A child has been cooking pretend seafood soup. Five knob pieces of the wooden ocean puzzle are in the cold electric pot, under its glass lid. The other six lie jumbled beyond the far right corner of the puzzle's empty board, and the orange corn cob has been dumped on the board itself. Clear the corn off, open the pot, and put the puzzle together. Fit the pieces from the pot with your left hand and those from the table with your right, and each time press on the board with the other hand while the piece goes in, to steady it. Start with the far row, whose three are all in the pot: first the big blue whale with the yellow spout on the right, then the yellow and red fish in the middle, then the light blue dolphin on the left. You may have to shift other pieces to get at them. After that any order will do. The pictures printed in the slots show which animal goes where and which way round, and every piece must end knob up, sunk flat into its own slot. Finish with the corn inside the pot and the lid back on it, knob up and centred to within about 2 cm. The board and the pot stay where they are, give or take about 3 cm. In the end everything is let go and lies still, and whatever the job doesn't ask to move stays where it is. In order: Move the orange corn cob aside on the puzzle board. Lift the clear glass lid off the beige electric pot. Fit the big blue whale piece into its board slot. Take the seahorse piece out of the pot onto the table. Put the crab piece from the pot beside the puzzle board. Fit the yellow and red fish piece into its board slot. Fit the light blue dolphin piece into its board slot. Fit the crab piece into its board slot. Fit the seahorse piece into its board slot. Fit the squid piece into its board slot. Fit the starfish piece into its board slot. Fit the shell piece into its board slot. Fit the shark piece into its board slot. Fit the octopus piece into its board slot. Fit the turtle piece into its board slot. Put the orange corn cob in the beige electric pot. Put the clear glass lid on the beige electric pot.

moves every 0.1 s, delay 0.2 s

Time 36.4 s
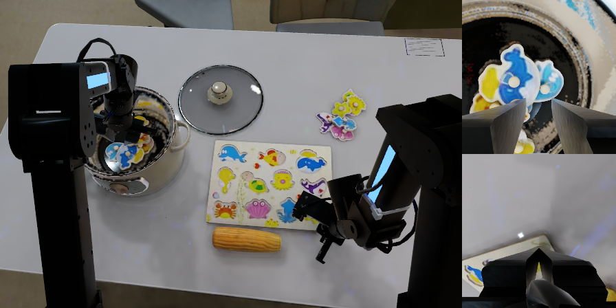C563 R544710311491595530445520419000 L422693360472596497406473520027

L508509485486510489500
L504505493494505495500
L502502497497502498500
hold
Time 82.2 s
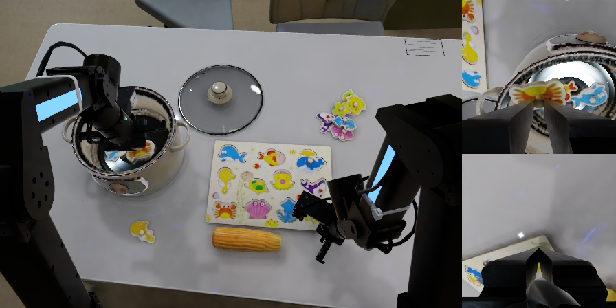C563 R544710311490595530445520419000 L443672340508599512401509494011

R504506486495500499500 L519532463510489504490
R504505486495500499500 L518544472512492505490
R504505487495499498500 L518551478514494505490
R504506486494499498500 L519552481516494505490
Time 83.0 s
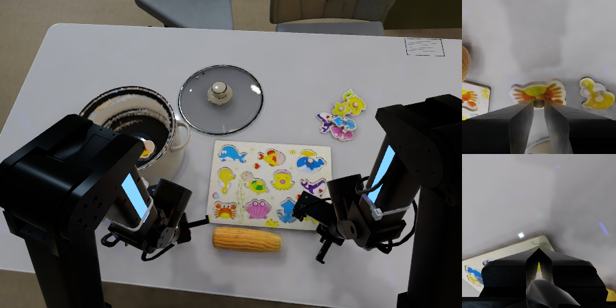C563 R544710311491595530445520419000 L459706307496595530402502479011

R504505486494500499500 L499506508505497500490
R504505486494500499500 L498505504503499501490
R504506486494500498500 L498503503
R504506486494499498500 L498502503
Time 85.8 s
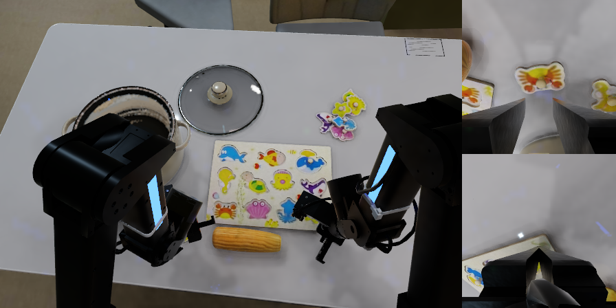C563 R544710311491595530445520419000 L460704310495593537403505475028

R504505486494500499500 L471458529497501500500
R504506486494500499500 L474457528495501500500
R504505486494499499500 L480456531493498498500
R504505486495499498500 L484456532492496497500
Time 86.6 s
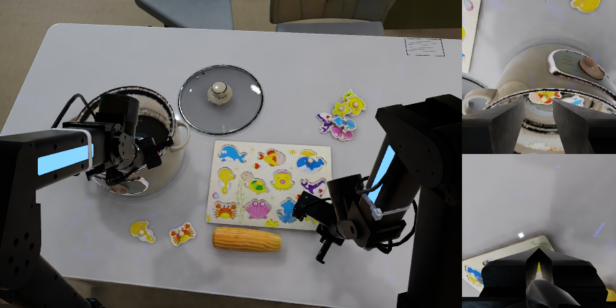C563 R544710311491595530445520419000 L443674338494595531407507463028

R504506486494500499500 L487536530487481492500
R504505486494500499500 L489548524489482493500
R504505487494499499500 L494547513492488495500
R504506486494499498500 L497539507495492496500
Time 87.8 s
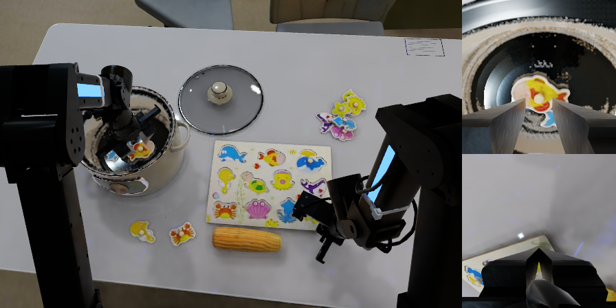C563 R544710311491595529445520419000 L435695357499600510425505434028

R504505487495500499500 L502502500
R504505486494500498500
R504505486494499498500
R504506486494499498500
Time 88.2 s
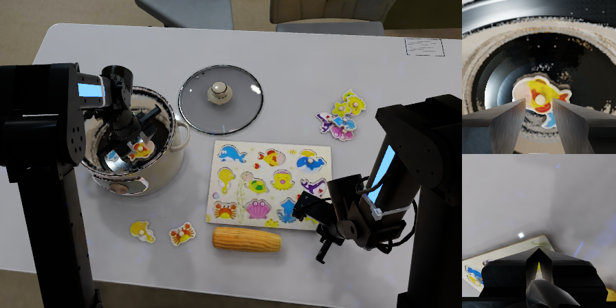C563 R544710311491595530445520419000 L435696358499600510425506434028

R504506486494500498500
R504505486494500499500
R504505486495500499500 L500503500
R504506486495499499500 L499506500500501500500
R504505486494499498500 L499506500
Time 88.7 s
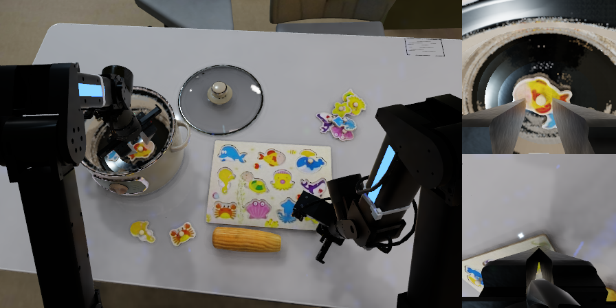C563 R544710311491595530445520419000 L435696357499600509425506434028

R504505486494500498500 L499506501
R504506486494500498500 L499507502
R504506486495499498500 L499506501
R504505486495499498500 L499506501
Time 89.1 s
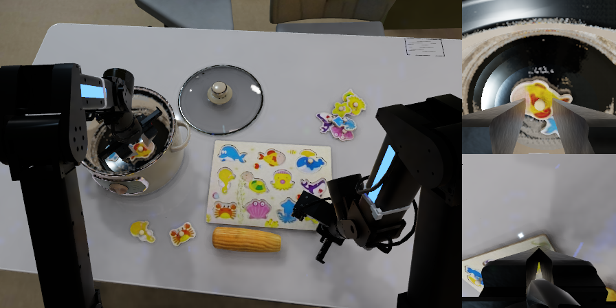C563 R544710311491595529445520419000 L435699357499600509425505434028

R504505487495500498500 L500506502
R504506486494500498500 L500505501
R504505486494499499500 L500505501
R504505486494499499500 L500500500
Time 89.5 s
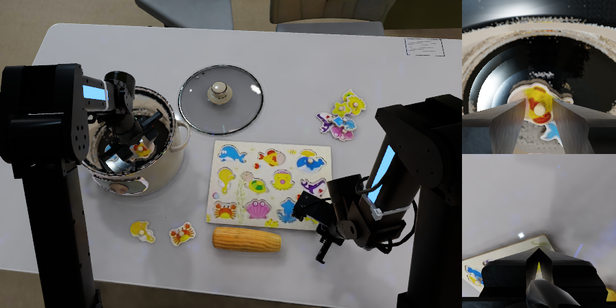C563 R544710311491595530445520419000 L435700357499600509425506434028

R504505486494500499500
R504506486494500498500
R504506486494500498500
R504505486494499498500 L500500500500500500485
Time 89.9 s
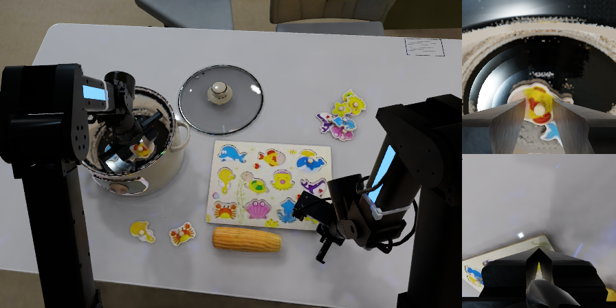C563 R544710311490595530445520419000 L435700357499600509425506434028

R504505486494499498500 L500499500499500500485
R504506486495500498500 L500499500500500500478
R504506486495500498500 L500499499500500500485
R504505486495500498500 L500500499500500500490
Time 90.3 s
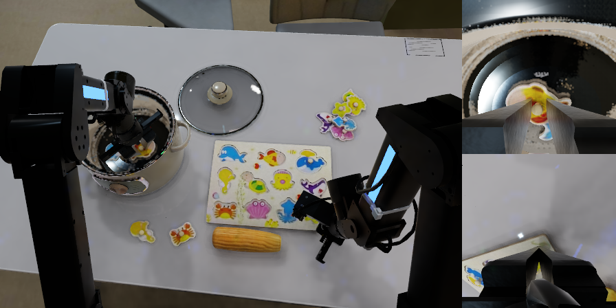C563 R544710311491595529445520419000 L435700357500600509425506434013

R504505487494500499500 L500500499499500500490
R504505486494500499500 L500499499499500500490
R504505486494499499500 L500495500
R504505486495499498500 L500491501
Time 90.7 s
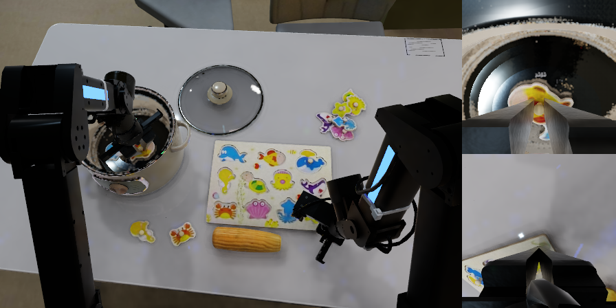C563 R544710311491595530445520419000 L435700357500600509425505434010

R504506486494500498500 L499483501
R504506486494500498500 L499476502
R504505486494499498500 L499473502
R504505486495499499500 L499472502
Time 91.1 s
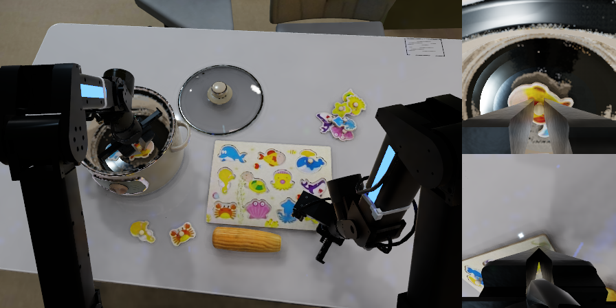C563 R544710311491595529445520419000 L435695357500600508425505434010

R504506486495500499500 L499482501
R504505486495500499500 L499491501
R504505486494500498500 L499497500
R504505486494499498500 L498498501
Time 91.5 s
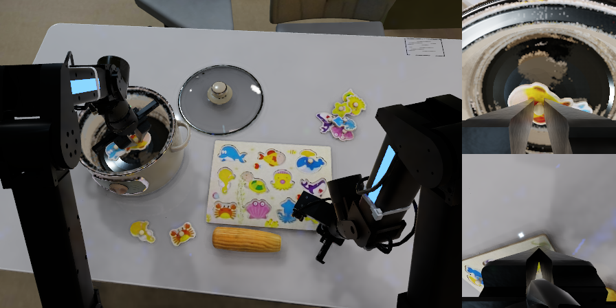C563 R544710311490595530445520419000 L435689357500600508425505434010

R504506486494499498500 L498498501
R504506486494499498500 L498497501
R504505486494500498500 L499498501
R504505486494500498500 L500498501
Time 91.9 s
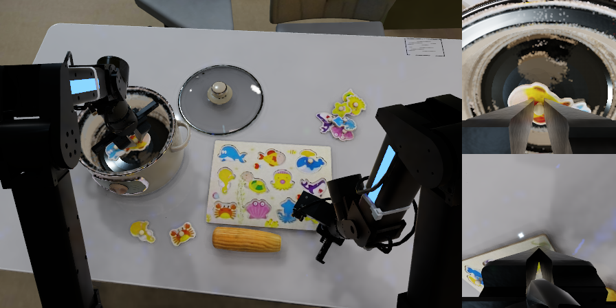C563 R544710311491595530445520419000 L435689357500600508425505434010

R504505486495499498500
R504506486495499499500
R504505486495500499500 L501492501
R504505486494500499500 L501484501
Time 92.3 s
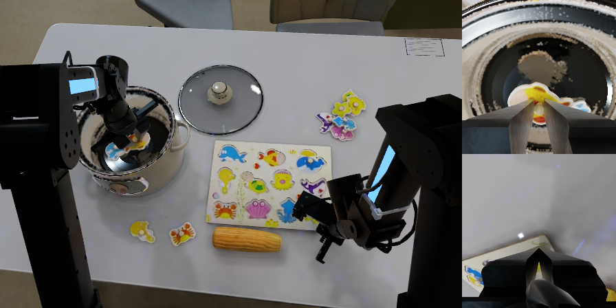C563 R544710311491595530445520419000 L435689357500600508425505434010

R504506486494500498500 L514471500501507501490
R504506486494499498500 L527464499500514501490
R504505486494499498500 L544465500499522502490
R504505486494500498500 L556471500499528503490
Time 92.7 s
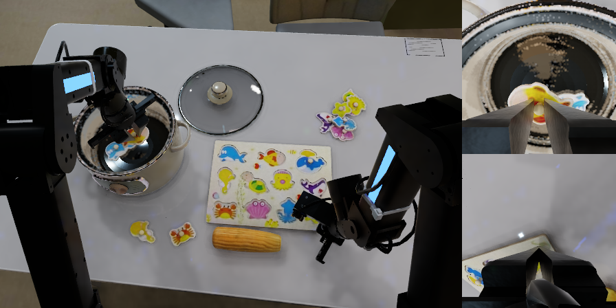C563 R544710311491595530445520419000 L439679358500600510421506439010

R504505486494500498500 L561488503498530504490
R504505486495499498500 L563500508499530504490
R504506486495499499500 L559517505498524503490
R504506486495500499500 L558527499496519501490
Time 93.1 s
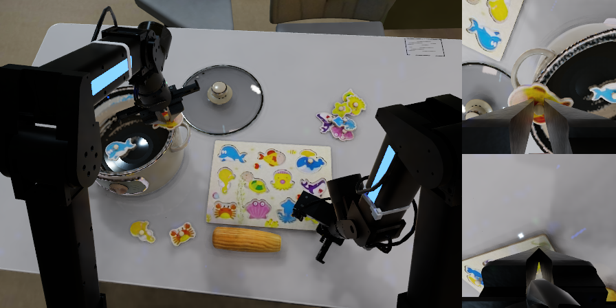C563 R544710311491595529445520419000 L460671360501599510405504469010

R504505486494500499500 L557535493496514500490
R504505487494500498500 L557538489496510499490
R504506486494499498500 L558539488496508498490
R504506486494499498500 L558539489497508497490
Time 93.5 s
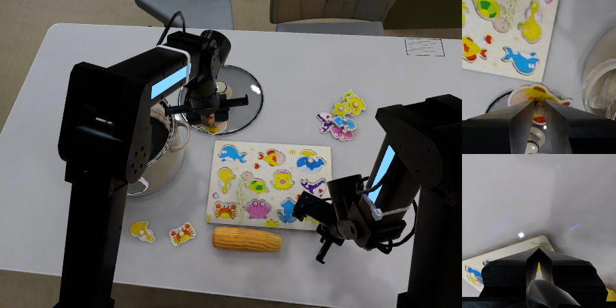C563 R544710311491595530445520419000 L483680359502600506400502493010

R504505486494499498500 L557539489497507497490
R504505486494500498500 L556540489496507497490
R504505486495500498500 L541538491497505498490
R504505486495499498500 L525536491497503499490
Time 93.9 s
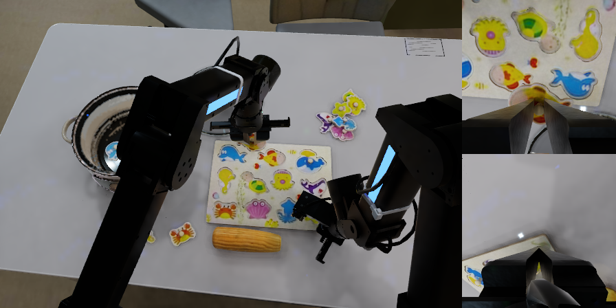C563 R544710311491595529445520419000 L505695356506600502400506505010

R504505486495500499500 L509527496
R504506486494500499500 L503520499
R504506486494499499500 L501511500
R504505486494499498500 L501507500
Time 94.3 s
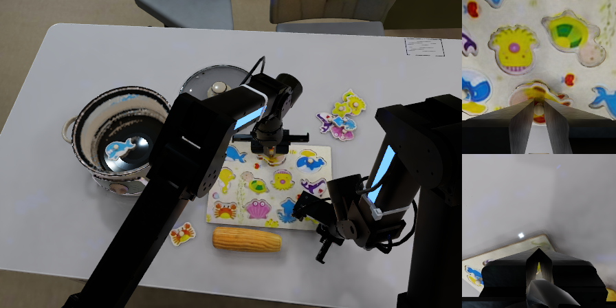C563 R544710311491595530445520419000 L514706353507600499401507510010

R504505486494500498500 L501505499
R504506486494500498500 L500505499
R504506486495499498500 L500505499
R504505486495499498500 L500505498
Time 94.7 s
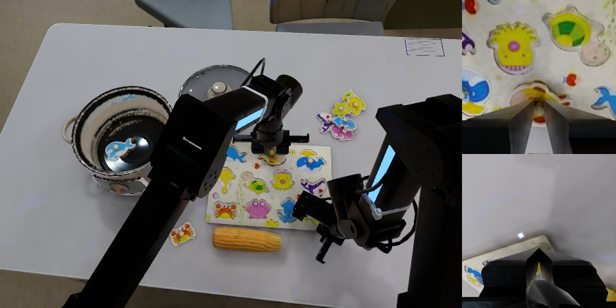C563 R544710311491595529445520419000 L515706354507600499401508510010

R504505487495500499500 L500504499
R504506486494500498500 L501502499
R504505486494500498500
R504505486494499498500
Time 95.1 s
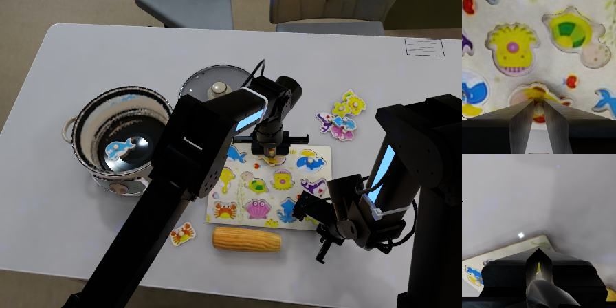C563 R544710311491595530445520419000 L514708353507600499401507509010

R504506486494499499500
R504505486495500499500
R504505486495500499500
R504505486494500498500
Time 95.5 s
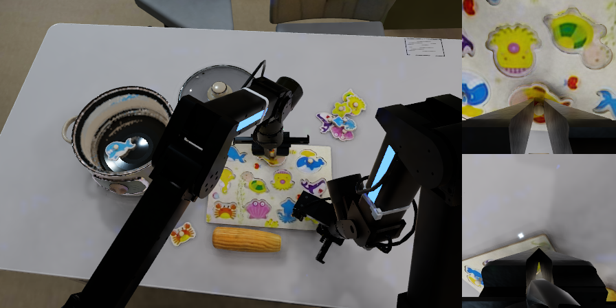C563 R544710311491595530445520419000 L515708353507600499401507509010

R504506486494499498500
R504506486494499498500
R504505486495500498500
R504505486495500499500
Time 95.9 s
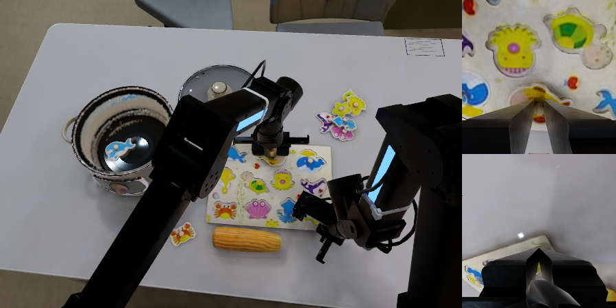C563 R544710311491595529445520419000 L515708353507600499401507509010

R504505486494500499500 L500503503
R504505486494499499500 L500506504
R504506486494499498500 L499505503499500501490
R504506486494500498500 L498504502
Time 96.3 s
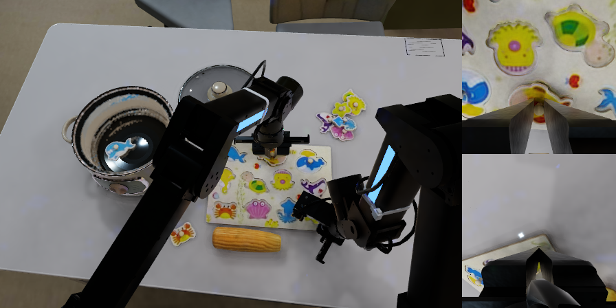C563 R544710311490595530445520419000 L515709354508600499401508509010

R504505486494500498500 L499503502
R504505486495499498500 L499504502
R504506486495499498500 L498503501
R504506486495499498500 L497503499
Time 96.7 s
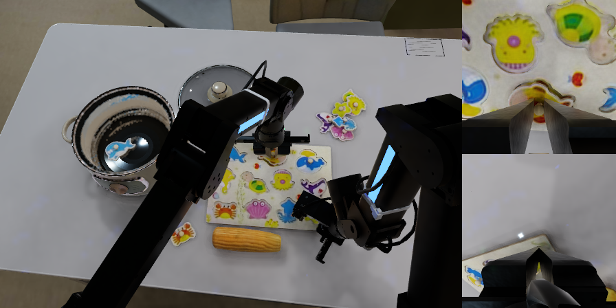C563 R544710311491595529445520419000 L516710355507600499401507509010

R504505486494500498500 L496505497499500502490
R504505487494500498500 L496504497
R504506486494499498500 L496504497
R504505486495499499500 L496504497
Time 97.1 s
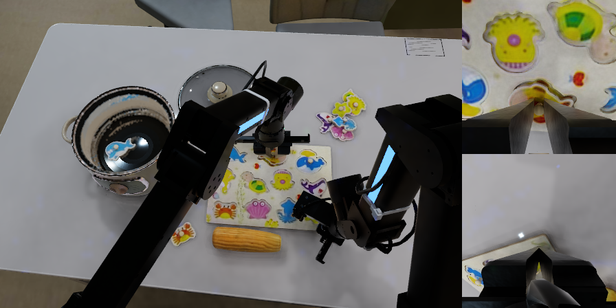C563 R544710311491595530445520419000 L516711355508600499401508509010

R504505486495499499500 L496504497
R504505486494500499500 L496504498
R504505486494500498500 L496504498
R504506486494500498500 L496504498
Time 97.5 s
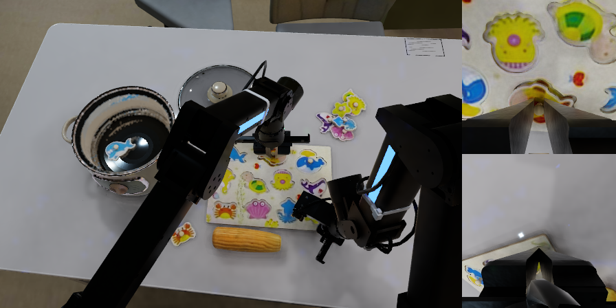C563 R544710311490595530445520419000 L516711355507600499401508509010

R504506486495499498500 L496503498
R504505486495499498500 L497503498
R504505487495500498500 L495505496498501502490
R504505486494500498500 L493507493497501503490
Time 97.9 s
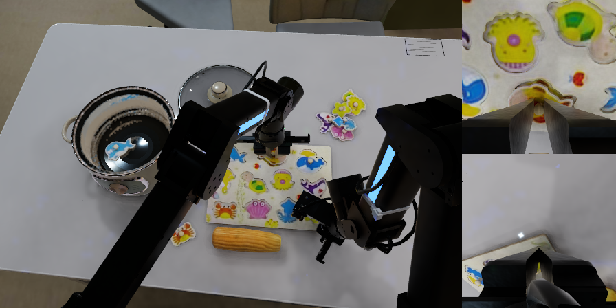C563 R544710311491595530445520419000 L516711355507600499401507509010

R504505486494500498500 L491507492497501503490
R504506486494500499500 L490508492497500503490
R504506486494500499500 L491507493497500502490
R504505486494499499500 L490507492497500502490
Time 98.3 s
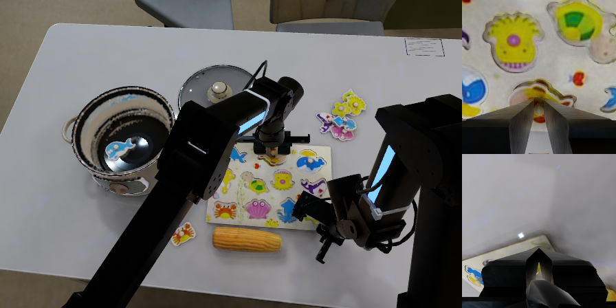C563 R544710311491595530445520419000 L516711355507600499401507509010

R504505486495499498500 L489507492497500503491
R504506486494500498500 L489507492496500503490
R504506486494500498500 L488507491496500503490
R504505486494499498500 L488507491496500503490
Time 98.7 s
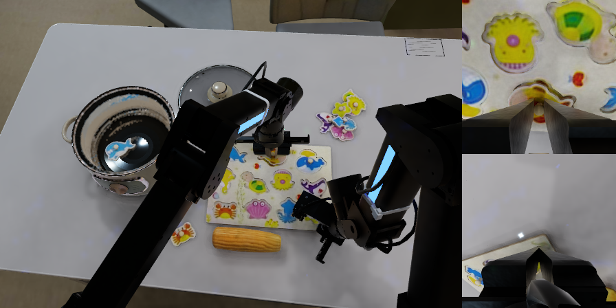C563 R544710311491595530445520419000 L516711355508600499401508510010

R504505486494499498500 L488507491496500503490
R504505486495500499500 L488508491496500503491
R504506486495500499500 L487508490496500503490
R504506486495500498500 L489506491496500502490
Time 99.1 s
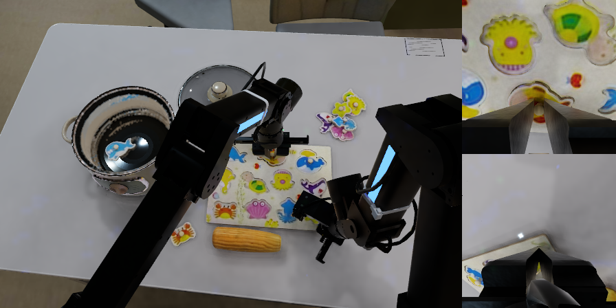C563 R544710311491595529445520419000 L515711354507600499401507510010

R504505486494500498500 L493504495497499502490
R504505487494500498500 L495504496497499502491
R504506486494500499500 L496504497498499501491
R504505486494500499500 L498504499
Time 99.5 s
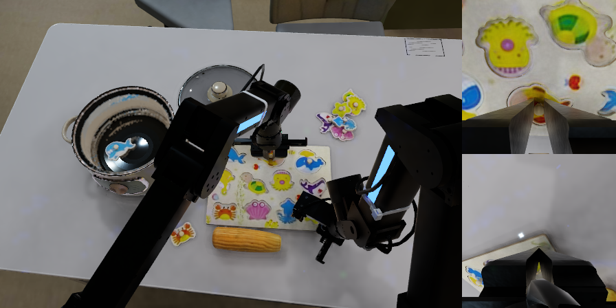C563 R544710311491595530445520419000 L514712354507600499401507510010

R504505487495500499500 L501503501499500500491
R504506486495500498500 L501503500
R504505486495500499500 L500504499
R504505487494500499500 L500504499
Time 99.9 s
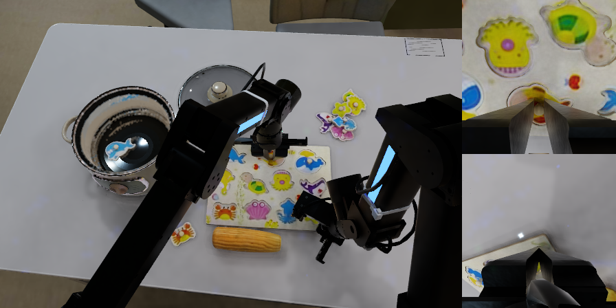C563 R544710311491595530445520419000 L514711354506600498401506510010

R504505486494500499500 L500504499
R504506486494499498500 L500504499
R504505486495499498500 L500504499
R504505486494499498500 L500504499
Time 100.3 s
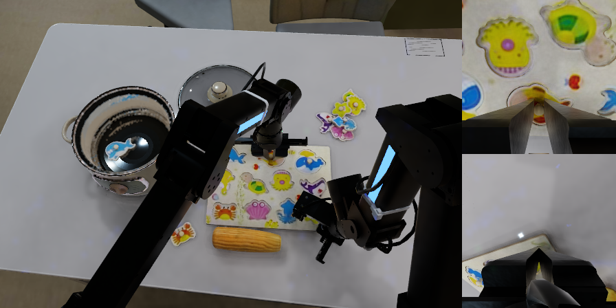C563 R544710311490595530445520419000 L514711354506600497401506510010

R504506486494500498500 L500504499
R504506486494500498500 L500504499
R504505486495499498500 L500504499
R504505487495499498500 L500503499
R504506486495499498500 L500502500500500500514
